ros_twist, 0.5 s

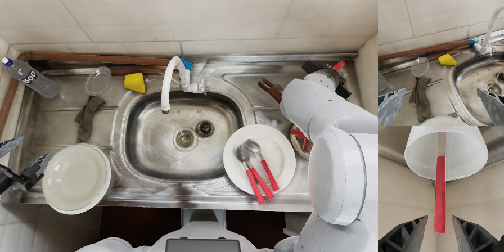R 494 -386 175, 58 -60 -55, 72 69 0, 27. L 253 403 285, 76 -29 -58, -37 -93 -1, 83. Camera 157 1 837, 26 5 -97, 0 -100 -6

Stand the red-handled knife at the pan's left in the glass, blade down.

right_twist: {linear: {x: -0.022, y: 0.025, z: 0.045}, angular: {x: 0.00, y: 0.00, z: 0.00}}
right_gripper: {position: 0.027}
left_twist: {linear: {x: 0.000, y: 0.000, z: 0.000}, angular: {x: 0.00, y: 0.00, z: 0.00}}
left_gripper: {position: 0.083}
